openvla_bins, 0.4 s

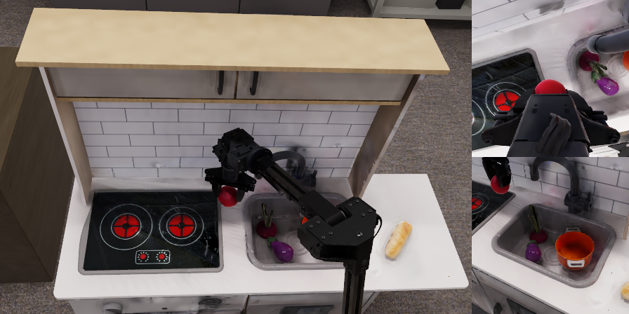R -14 71 931, -7 62 78, 97 21 -9, 40. Camera 858, 8 -62 -78

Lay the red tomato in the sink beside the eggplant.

167 135 126 126 152 157 0
